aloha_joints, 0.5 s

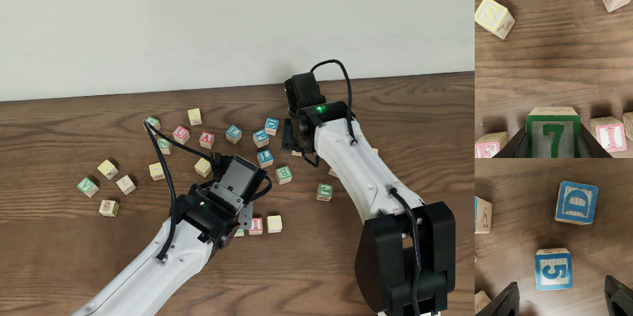R joints 9 136 116 -49 9 21, 546 -185 65, 37 -11 -92, -22 -98 3, 56. L joints -37 113 85 -39 -13 -27, 394 0 101, 45 -5 -89, -14 -99 -1, 29. Camera 168 -15 749, 45 -2 -89, -7 -100 -1
[-0.652, 1.968, 1.486, -0.672, -0.226, -0.463, 0.31, 0.163, 2.377, 2.019, -0.849, 0.165, 0.366, 0.60]

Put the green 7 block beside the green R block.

[-0.887, 1.896, 1.260, -0.611, -0.379, -0.810, 0.16, 0.168, 2.374, 2.017, -0.819, 0.166, 0.381, 0.61]
